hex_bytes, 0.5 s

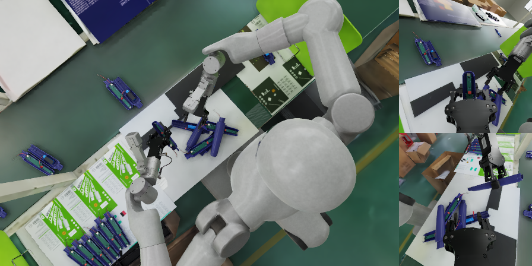R -24 1143 123, -30 60 -74, -90 8 43, 54. L -145 1116 83, 13 57 81, 89 -43 16, 32. Camera 1274, 0 100 7, 100 0 0

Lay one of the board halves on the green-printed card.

7A071185C7DE4987073B279E4E6757AC34CD694FFF
